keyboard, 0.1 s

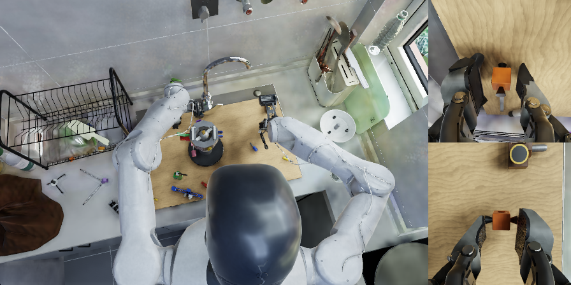R 213 1180 491, -6 87 50, 99 0 12, 33. L -189 1215 504, -14 99 4, 15 6 -99, 32. Camera 1243, -1 95 32, 100 1 0

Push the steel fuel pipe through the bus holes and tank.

R> x33 L> d1 x32
